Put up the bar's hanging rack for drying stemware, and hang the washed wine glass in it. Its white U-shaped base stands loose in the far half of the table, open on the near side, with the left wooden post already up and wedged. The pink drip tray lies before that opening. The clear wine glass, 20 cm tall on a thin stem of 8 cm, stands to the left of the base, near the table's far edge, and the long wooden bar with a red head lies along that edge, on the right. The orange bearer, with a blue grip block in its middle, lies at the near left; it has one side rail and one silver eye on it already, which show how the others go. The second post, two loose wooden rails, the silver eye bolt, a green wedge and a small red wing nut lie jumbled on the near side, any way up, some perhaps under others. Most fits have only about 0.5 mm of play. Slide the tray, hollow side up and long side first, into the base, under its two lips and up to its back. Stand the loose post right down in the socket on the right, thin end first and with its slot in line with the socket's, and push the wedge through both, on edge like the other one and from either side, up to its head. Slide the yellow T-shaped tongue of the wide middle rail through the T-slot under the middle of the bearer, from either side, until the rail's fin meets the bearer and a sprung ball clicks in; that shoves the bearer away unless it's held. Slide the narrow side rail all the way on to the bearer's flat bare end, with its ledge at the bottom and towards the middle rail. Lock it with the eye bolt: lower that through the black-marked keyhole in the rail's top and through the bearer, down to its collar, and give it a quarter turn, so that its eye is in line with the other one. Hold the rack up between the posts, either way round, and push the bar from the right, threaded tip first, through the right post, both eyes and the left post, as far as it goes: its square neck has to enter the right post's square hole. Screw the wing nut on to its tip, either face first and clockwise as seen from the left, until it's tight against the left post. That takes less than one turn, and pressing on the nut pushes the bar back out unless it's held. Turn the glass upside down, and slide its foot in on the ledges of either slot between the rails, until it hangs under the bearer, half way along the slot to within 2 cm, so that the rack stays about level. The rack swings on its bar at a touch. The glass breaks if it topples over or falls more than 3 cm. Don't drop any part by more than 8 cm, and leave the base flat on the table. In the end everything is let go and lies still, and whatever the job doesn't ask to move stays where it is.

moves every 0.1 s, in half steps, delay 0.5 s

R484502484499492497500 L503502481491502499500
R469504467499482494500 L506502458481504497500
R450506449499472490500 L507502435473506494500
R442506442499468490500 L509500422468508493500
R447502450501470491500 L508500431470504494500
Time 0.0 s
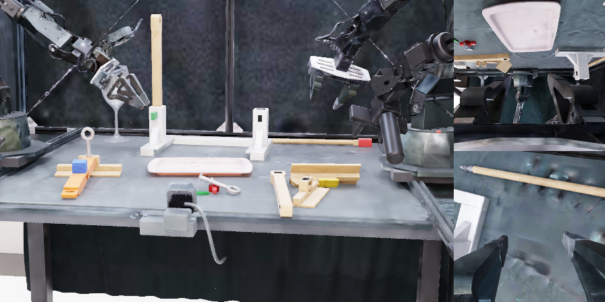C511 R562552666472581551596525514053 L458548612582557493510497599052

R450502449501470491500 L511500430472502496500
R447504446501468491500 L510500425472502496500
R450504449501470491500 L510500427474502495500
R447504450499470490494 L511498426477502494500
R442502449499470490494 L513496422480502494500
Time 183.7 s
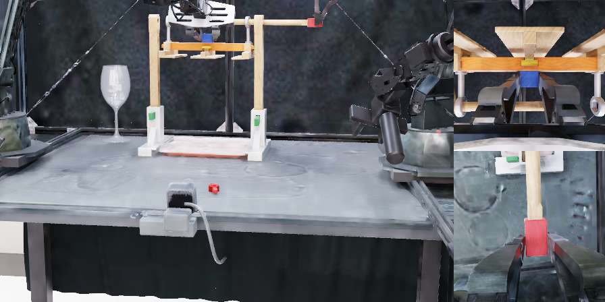C511 R552502649465593507519499598019 L490513661513545588401498516024

R484496502
R484496502
R482494502
R483494501
R490494501
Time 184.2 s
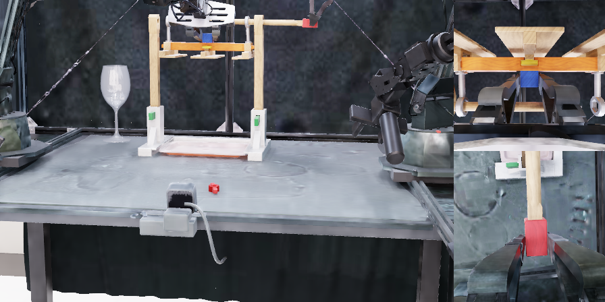C511 R549502649464593508519499598019 L490512661513545588401498516024

R496496499
R496496499
R497496501
R498494499
R498494499
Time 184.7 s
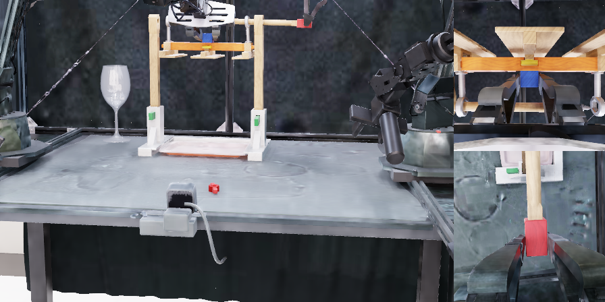C511 R546502650464593508519499598019 L490512661513545588401498516024

R498494499
R498496499
R498496499
R498496499
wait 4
L499496502500504500490
L497496505502508501490
R498500499 L497496505502506501490
R494500501 L495498504
R493500503 L494498506
R492500504 L494498506
R491502506 L494496506
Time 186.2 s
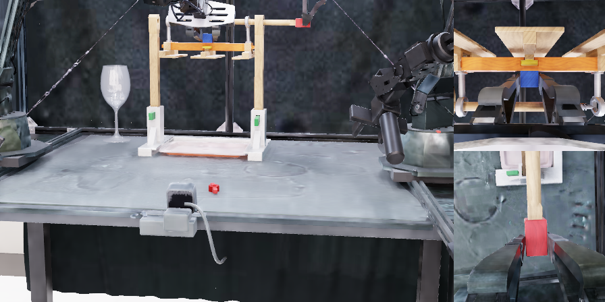C511 R545502650463593508519499598019 L491513660515546588402498517024

R488506507 L494496506
R488506507 L495498504
R488508507 L498498503
R486508507 L498500503
R486508507 L499498504
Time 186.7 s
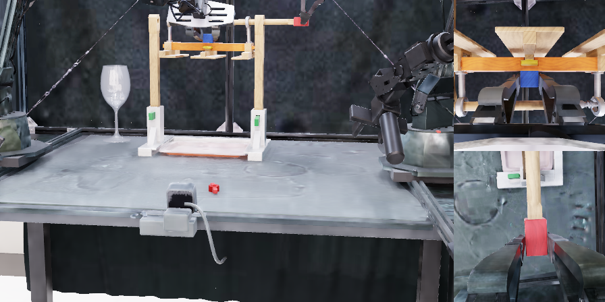C511 R544501650463592508519499598019 L491512660516545588402498519024

R486508507
R483506503
R481506504499496497490 L502500497
R477506502 L503500492
R476506501 L503500492
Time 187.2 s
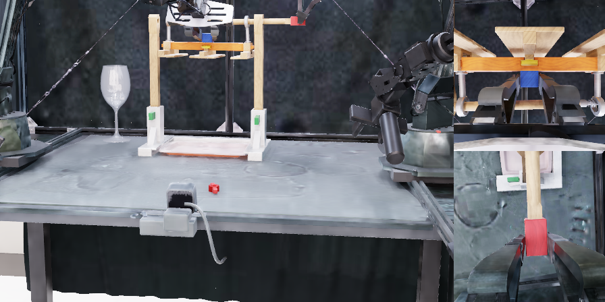C511 R542501650463592509520499598019 L490512661515545588402498518024

R472504498 L506502492
R472504498 L507502490
R500500500500500500490 L500500500500500500490
R500500500 L500500500
hold
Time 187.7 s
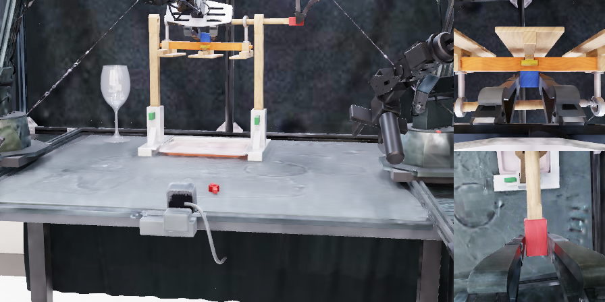C511 R541501651465593509519498598019 L489512662514545588401497517024

hold
R502502497 L506500494
R506504494 L507500493500504500490
R509506494498500503490 L510500492
R510508492 L511500491498504499490
R509508494 L511500491
R508508496 L507500493
R506508499 L506500494
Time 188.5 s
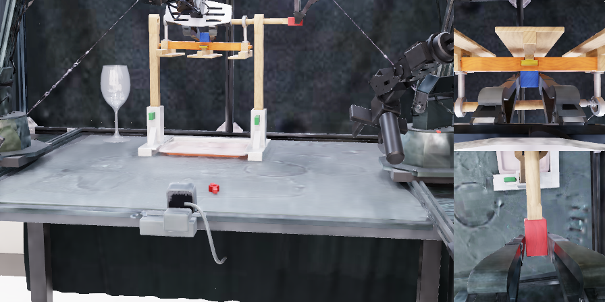C511 R541501651465593509520497598019 L489512662514545588401497517024

R507506500 L506500494
R507508500 L506500494
R506508499 L506502494
R504506501 L505502496
R504506501 L504502498
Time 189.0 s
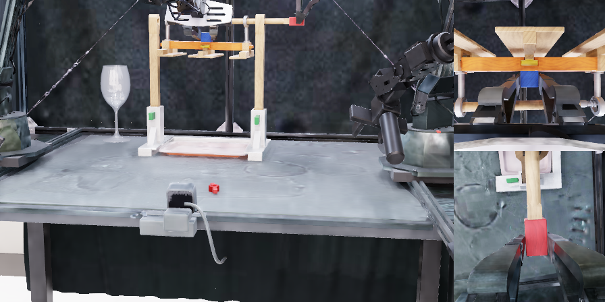C511 R542501650463593509520499598019 L489512662515545588402497518024

R503506502 L504502498
R503506502
R500504500
hold
hold
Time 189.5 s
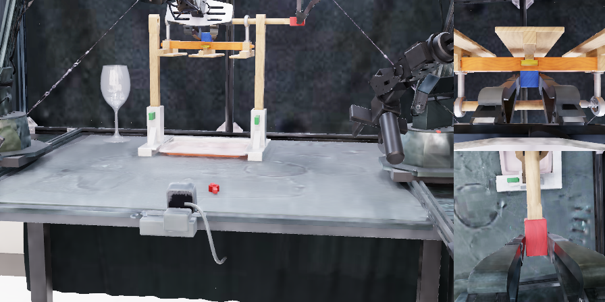C511 R542501650463593509520499598019 L490512661515546588402498519024

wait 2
L501500498501500498490
L502502497502498497490
R497500501 L503502495
R494500501 L502500494
R492502502
R492500502 L498502499
R491498503 L499502502
R489496502 L501502503
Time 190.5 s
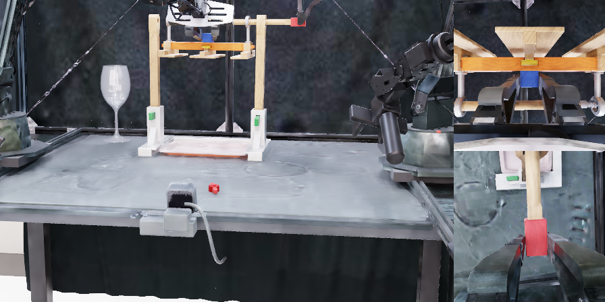C511 R543502650464593509519499598019 L491512661516545588402498518024

R489498502 L499502502
R489498502501498503490 L497500501
R486498503
R483498503 L498500499
R482498502
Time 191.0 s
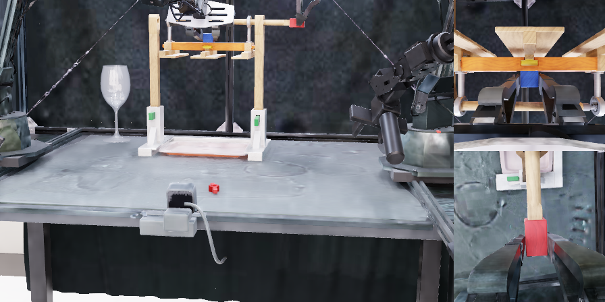C511 R542502650464593508519499598019 L491512660516544588402498518024

R482498502 L499502497
R480498501 L501502496
R480498501 L501502496
R486500500 L501502496
R487498501
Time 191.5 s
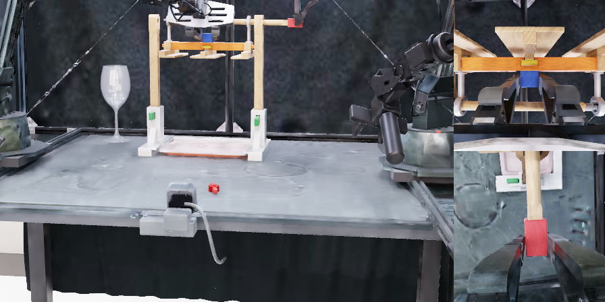C511 R541502651464593508519499598019 L490512661515544588402498518024

R490498501
R490498501
R490500501
R490500501
R490500501
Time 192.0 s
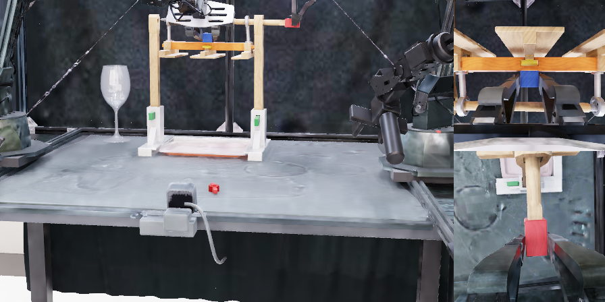C511 R539502651464593508518499598019 L490512660515544588402499517024

R490500501
R491500499500498500490
R493500500499498497490
R490498501
R487498501
R484500502
R483500501
R483498501
R481500499
R481500499
R480500501
R480498501
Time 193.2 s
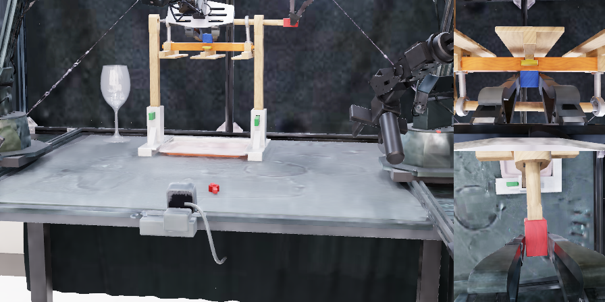C511 R538502652465593508518499598019 L490513660515545588401499517024

R478498500
R476500501
R474500499
R476500501
R477500499
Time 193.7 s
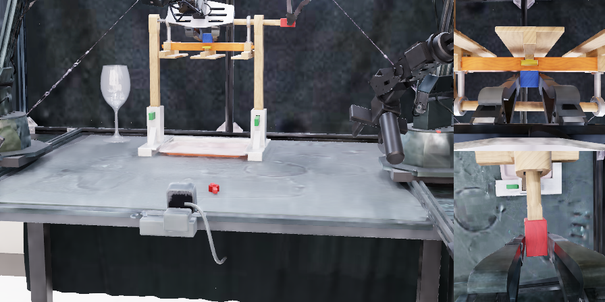C511 R537502652465594508518498598019 L490512660515545588401499517024

R477500499
R477500499
R474500499
R471498500
R467498499
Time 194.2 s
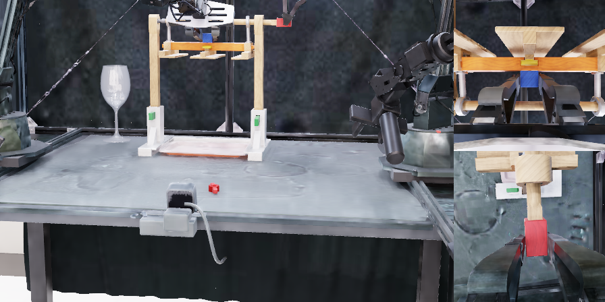C511 R534502652465594508518499598019 L490512660515544588402498518024

R500500500500500500490
R500500500
hold
hold
R505502496499500502490
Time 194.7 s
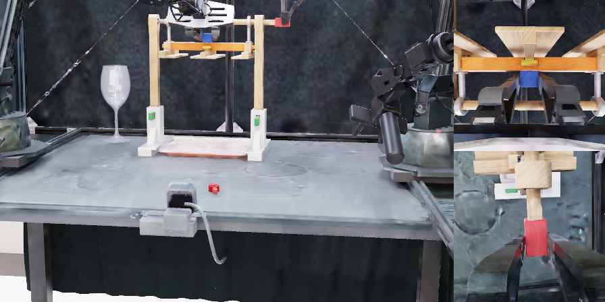C511 R533502653467594508518498598019 L490512660515545588402499518024

R508500491498500503490
R507498493
R506498494
R505500496
R507500497 L498498503
R507498497 L498498503
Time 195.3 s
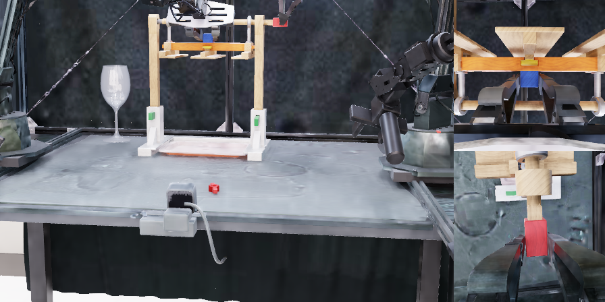C511 R532502653466594508518499598019 L491512660516545588402499518024

R506498499 L498498503
R504498498
R504500498
R503500499 L498500503
R503500499
hold
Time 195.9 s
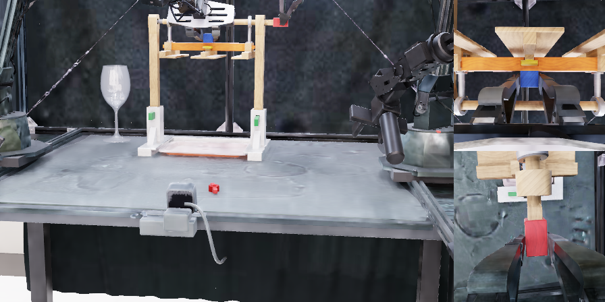C511 R532502652465593507519500598019 L491512660516545588402499518024

hold
L496500507
L493502510
R497500501503498499490 L494500506
R492498502507498500490 L494498506
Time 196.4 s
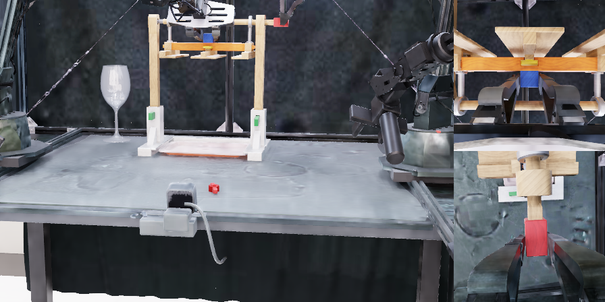C511 R533502652464593507518500598019 L491512660516545588402499518024

R487498501506500502490 L494500506
R487498498 L494502506
R484498499 L494502508
R482498498 L494500508
R479498498 L493500510
R478500500 L494498508
R477498502 L494498506
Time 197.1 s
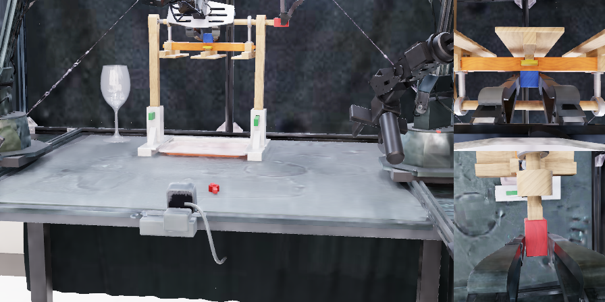C511 R533502652465593509517497598019 L491512660516544588402499518024

R476498501 L495498504
R474498502 L495500504
R476498501 L495502504
R474498499 L497500505
R473498501 L497500508
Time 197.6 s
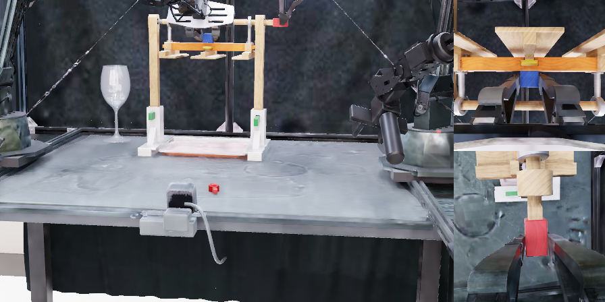C511 R532502652465593510517496598019 L491512660516544588402499518024

R469498499 L497500508
R468498498 L496500507
R472498498497500505490 L497500505
R477498499492500504490 L497500505
R479498498489500505490 L498500503
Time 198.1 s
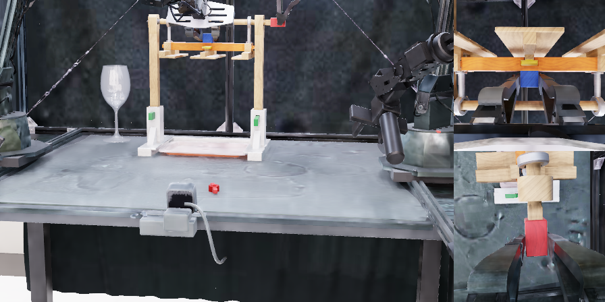C511 R530502653466593510517496598019 L490512660515544588402498518024

R481498497489500505490 L498500503
R482498498499500504490 L498500503
R484498499511500502490 L497500505
R484498499516500501490
R485498497519500501490
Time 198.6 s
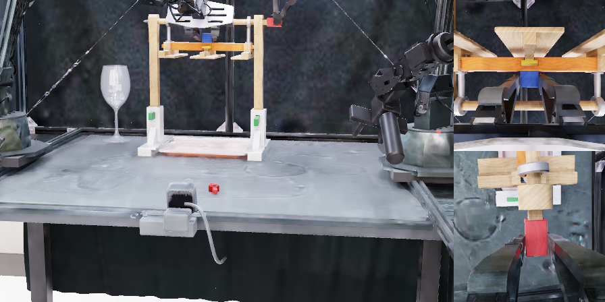C511 R528502653465594507518499598019 L490512660516544588402498518024

R484498494509500501490
R486498496501500503490
R486500496494500506490
R486500496489500505490
R485498497492498504490
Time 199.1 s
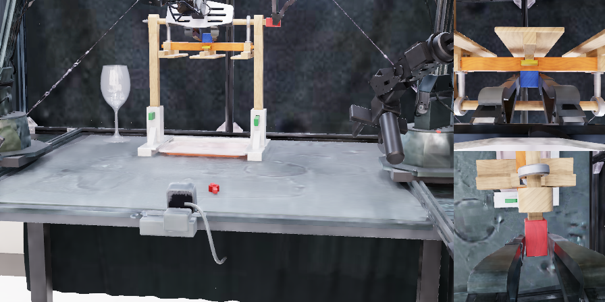C511 R528502653466593513517493598019 L490512660516545588402499518024

R486498500
R486498500
R486498500
R486498500
R488500497
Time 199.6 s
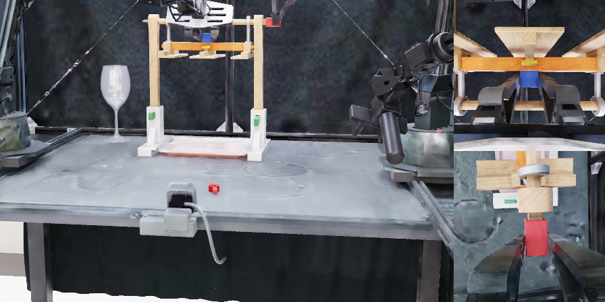C511 R528502653465593510518496598019 L490512660516545588402499518024

R489500498
R489500498
R495498497
R499498497
R505498496
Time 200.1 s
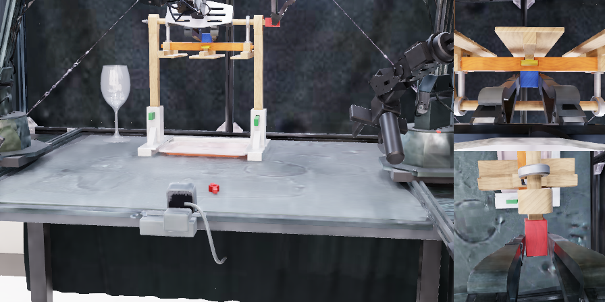C511 R528502653465593510517496598019 L490512660516545588402499518024

R509500497500500500490
R508498496
R508500496
R508498496
R507500497
R507500497
R507500497
R507498497
